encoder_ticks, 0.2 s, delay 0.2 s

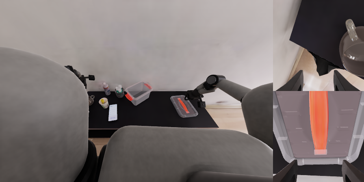R joints -24 63 -22 -97 -108 -68 -7, 484 -370 109, 21 3 -98, -11 99 0, 48. L joints -54 54 -55 -51 -2 10 -54, 544 536 160, 21 13 -97, -86 -44 -25, 33. Torso joints 280. Base. Camera 61 60 623, 70 2 -72, 4 -100 0
1780,2762,1798,948,814,1270,1964,48,1428,2665,1423,1473,2025,2158,1438,33,280,0,0,2048

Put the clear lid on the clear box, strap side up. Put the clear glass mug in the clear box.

1780,2762,1798,948,814,1270,1964,49,1439,2663,1442,1493,2018,2141,1444,31,280,0,0,2048
